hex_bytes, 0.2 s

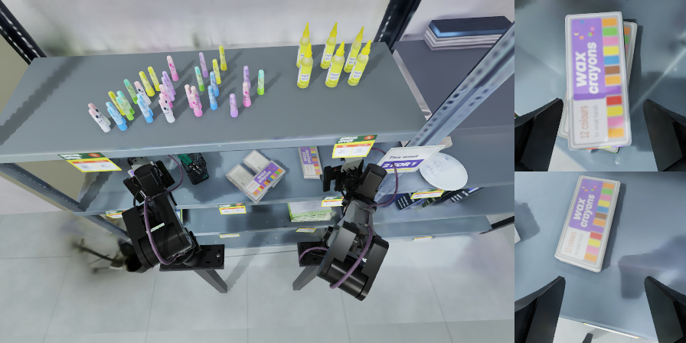R 274 790 475, -26 38 89, 96 1 28, 86. L -403 820 454, -57 46 68, 77 2 63, 86. Camera 880, 0 85 52, 100 1 0

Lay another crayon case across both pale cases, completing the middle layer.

8008008008008008000007B87F082C8187D57FD001
